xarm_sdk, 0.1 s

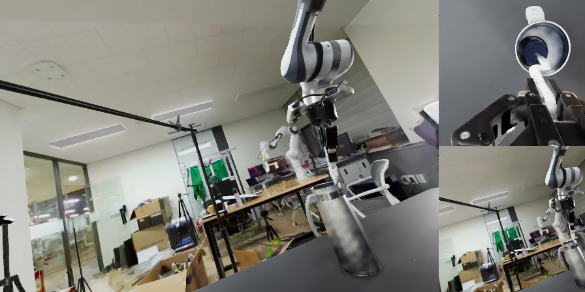R 646 63 302, 0 24 -97, 95 -31 -8, 15. Camera 122 390 336, 98 -4 21, 3 -95 -32
arm.set_servo_cartesian([645.7, 62.8, 301.9, -175.5, -13.4, 70.7])
arm.set_gripper_position(152)

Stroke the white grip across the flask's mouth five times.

arm.set_servo_cartesian([657.1, 81.0, 308.8, -177.3, -11.4, 72.6])
arm.set_gripper_position(3)
